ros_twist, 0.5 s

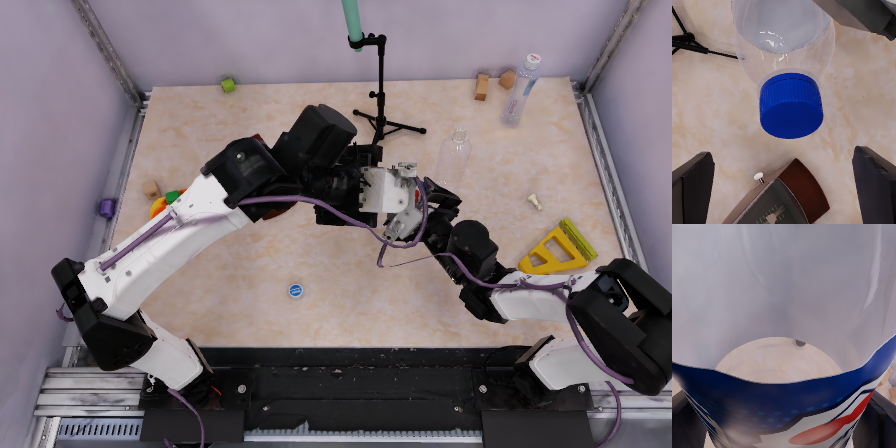R 328 -107 168, 87 49 -6, 38 -59 71, 61. L 253 6 304, 36 -59 -73, -87 8 -49, 63. Camera -168 4 952, 48 4 -87, 1 -100 -4

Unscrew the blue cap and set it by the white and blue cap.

right_twist: {linear: {x: 0.000, y: 0.000, z: 0.002}, angular: {x: 0.01, y: -0.01, z: 0.00}}
right_gripper: {position: 0.020}
left_twist: {linear: {x: 0.011, y: -0.017, z: -0.024}, angular: {x: 0.00, y: 0.00, z: 0.00}}
left_gripper: {position: 0.064}
